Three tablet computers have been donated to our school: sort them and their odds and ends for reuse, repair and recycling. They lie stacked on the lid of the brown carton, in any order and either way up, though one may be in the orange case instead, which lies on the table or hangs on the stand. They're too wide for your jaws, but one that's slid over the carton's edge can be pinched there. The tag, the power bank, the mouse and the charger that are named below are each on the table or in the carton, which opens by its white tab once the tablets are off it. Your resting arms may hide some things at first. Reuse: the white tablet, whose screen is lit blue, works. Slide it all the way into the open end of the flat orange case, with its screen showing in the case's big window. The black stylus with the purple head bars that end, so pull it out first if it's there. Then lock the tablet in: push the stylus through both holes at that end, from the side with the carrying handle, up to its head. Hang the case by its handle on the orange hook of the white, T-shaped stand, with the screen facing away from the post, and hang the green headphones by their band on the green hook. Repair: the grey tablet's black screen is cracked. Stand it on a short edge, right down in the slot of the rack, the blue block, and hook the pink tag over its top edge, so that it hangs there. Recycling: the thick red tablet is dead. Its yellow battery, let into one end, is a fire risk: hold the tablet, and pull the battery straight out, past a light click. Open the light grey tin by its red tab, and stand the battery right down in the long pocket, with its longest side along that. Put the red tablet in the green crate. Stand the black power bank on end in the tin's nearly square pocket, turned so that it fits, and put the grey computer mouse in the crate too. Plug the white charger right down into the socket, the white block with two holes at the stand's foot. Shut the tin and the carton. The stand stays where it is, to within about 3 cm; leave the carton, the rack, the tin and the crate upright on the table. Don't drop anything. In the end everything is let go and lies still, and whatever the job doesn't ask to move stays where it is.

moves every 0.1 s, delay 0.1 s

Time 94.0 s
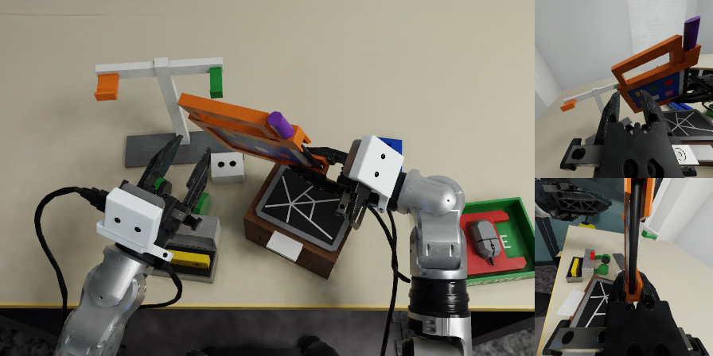C563 R509627324409512540536474589017e548634262 L479609321538476589591495459032e446643244

R496502496499497501490 L497492500493500481500
R496502496 L500494499496501487500
R496502496 L503496498498502494500
R496501496 L505497497500502497500
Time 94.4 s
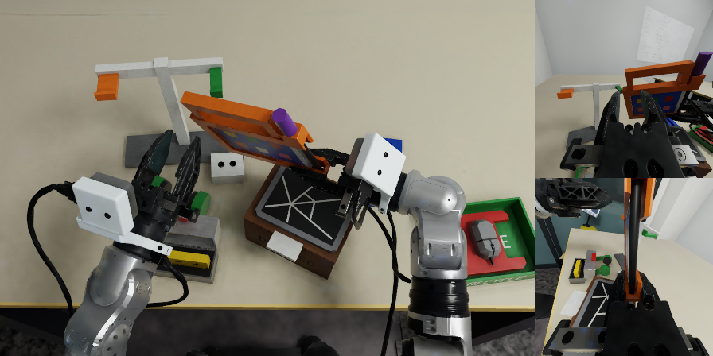C563 R508627324409512539535474590017e548634262 L477608321533476591590480462032e450645244

R497502497 L506498497
R498502498 L506497497
R498502498 L506498497
R499501499 L505498497
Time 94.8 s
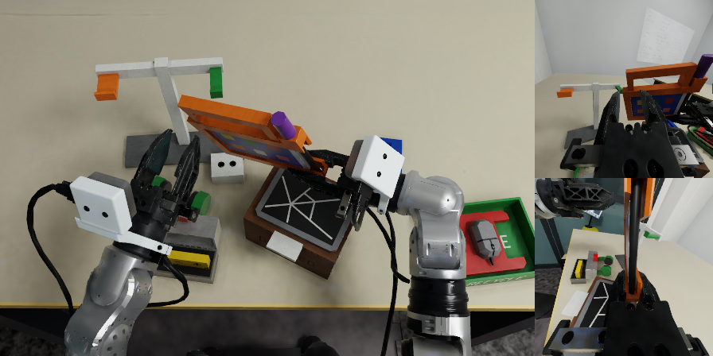C563 R508627323408512538534474590017e548634262 L478607321534476591590480461032e451645245

L504498498
L502499499
hold
hold
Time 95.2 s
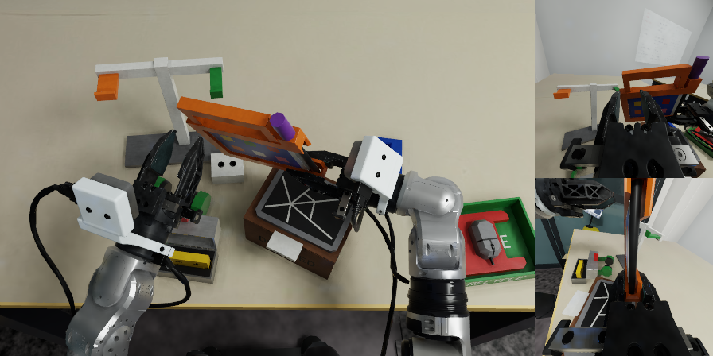C563 R508627323408512538534475591017e548634261 L478607321535475590589479460032e451645245

hold
L501502507499501497500
L502504513498502494500
L502506513498501495500
L502504512498500497500
L502500511
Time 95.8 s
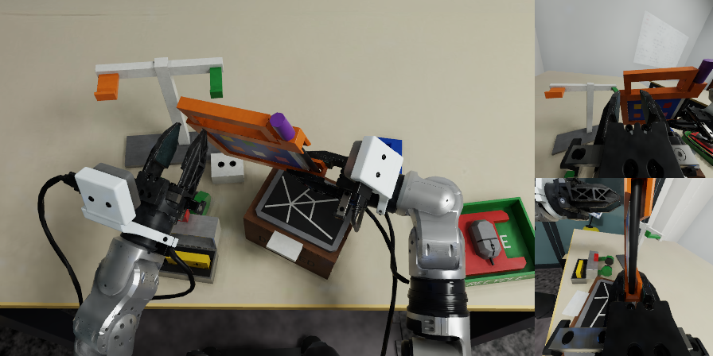C563 R508627323408512538534475591017e548634261 L479608324535474590587474459032e453644247

L503499511
L501502508
L501502507
L502501508
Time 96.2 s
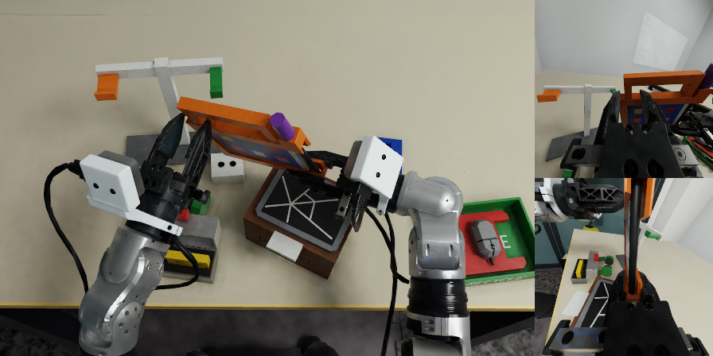C563 R508627323408512538534475591017e548634261 L480607327535474590587473458032e454644250

L503499509
L502500509
L501500507
L500501505
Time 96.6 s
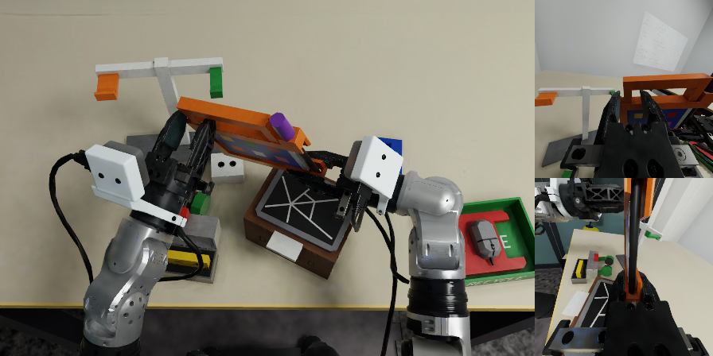C563 R508627323408512538534475591017e548634261 L482606329535474590587473458032e454643251

L499502503
L499502502500499501468
L499501501500499501468
L500501501500499501481
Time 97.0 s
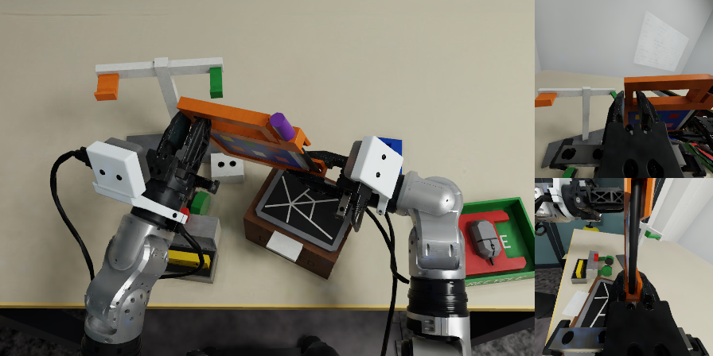C563 R508627323408512538534475591017e548634261 L481606330534474590587473459012e455643252

L501501500500500501489
L501501500500500501489
L501500500500500501489
hold
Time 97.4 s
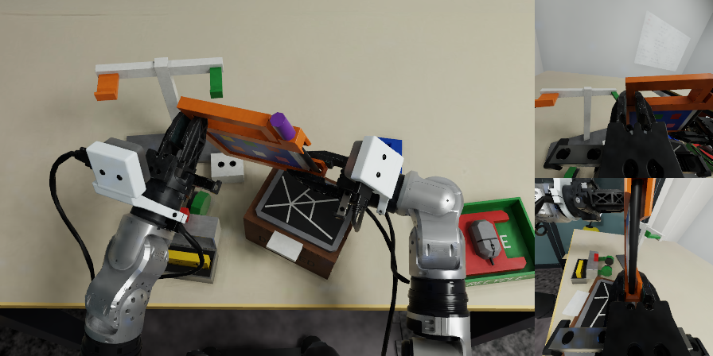C563 R508627323408512538534475591017e548634261 L481606330534474590588474460012e455643252

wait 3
R500500500500501500518
R500500500500501500518
R500501500499500500515
R501504500 L496494500502499498490
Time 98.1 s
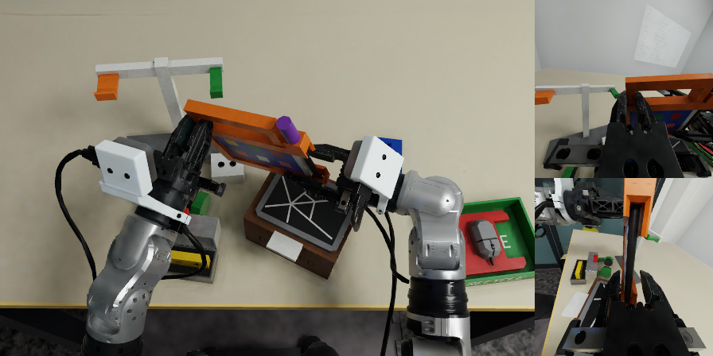C563 R508626323408511538534473590034e548634261 L482608330536477591588474459012e455643252

R501504500 L496495500
R501503500 L496496500
L498497500
R510500496
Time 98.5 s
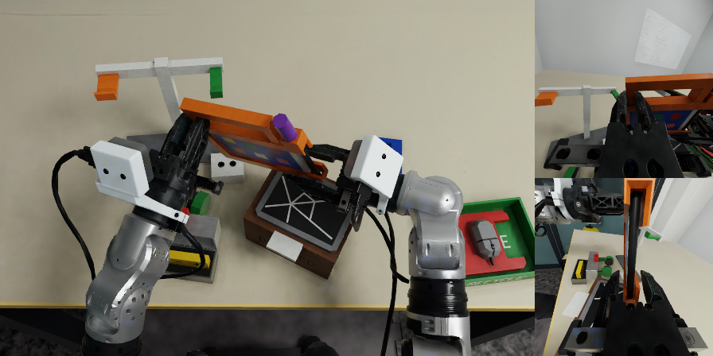C563 R508627323408511538534475591034e548634261 L481607330534476591588474460012e455643252

R519499492
R526497489
R526495488
R527494489
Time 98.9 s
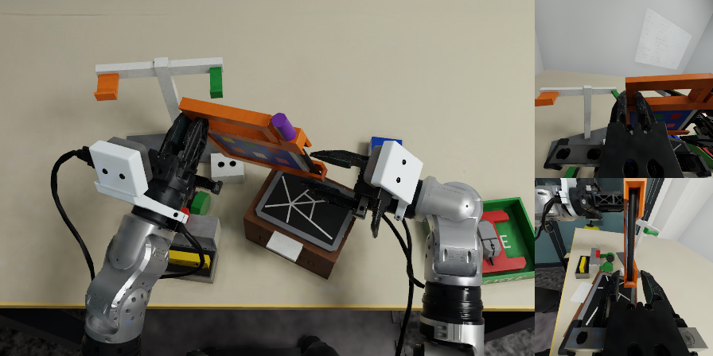C563 R515627320408513538534476591034e552633259 L481607330534476591588474460012e454643252

R527494489e521495489
R511500495497502494506e520492493 L485504502499496503490
R494506501491503488506 L470508504496491506490
R475514506483506479500 L447515506493484510490
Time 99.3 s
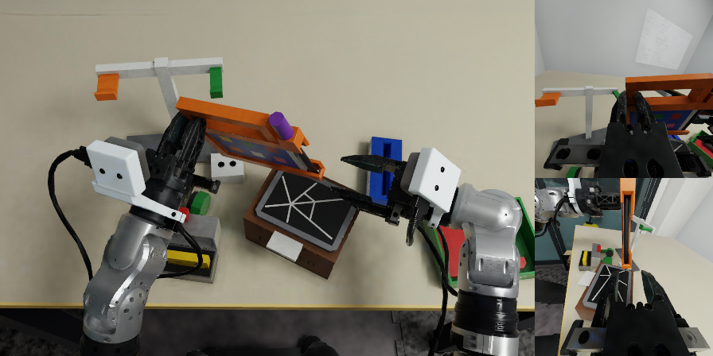C563 R520627318410519539534477591039e557630259 L477607331531477592590476464012e452642251

R472519510478509472500 L435520508490480513490
R472524511475511467500 L426523509489478514490
R475528511473512466500 L425522509489477514490
R477530511473513466500 L425523512489477514490
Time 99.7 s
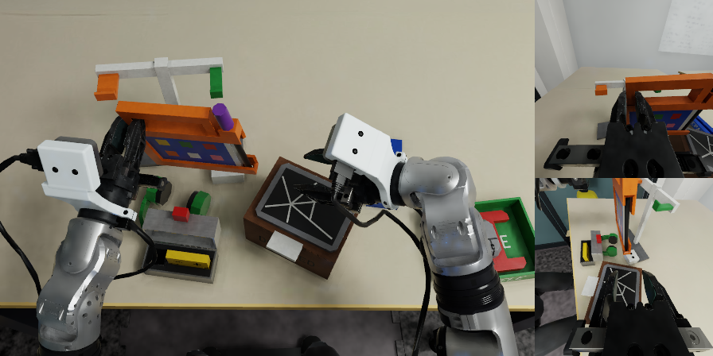C563 R506631322429562534535489593039e551619270 L452614333509492599599490490012e444640250

R478532511472514466500 L426524515489477514490
R485529510476514469500 L448518517492484510490
R492525509480512473500 L471509517496491505490
R500519507487510481500 L488502511500496502490
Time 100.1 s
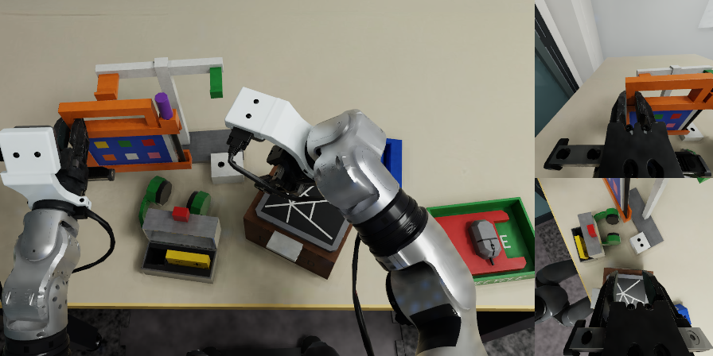C563 R498638324455587521541499591039e539608279 L438619338494501600600498506012e440637250

R503513506491507487500 L493502505500498502490
R506507505496505493500 L495503501
R505502505499502496500 L496501500
R505500504 L495501500
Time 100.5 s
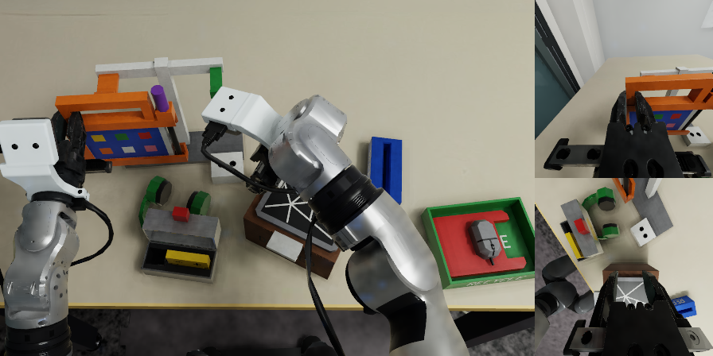C563 R498641325465592515547503588039e530603281 L437619339494500600600498506012e440637252

R503498504 L495501500
R502498503 L495501500
R502498504 L497500500
R501498503 L498500500
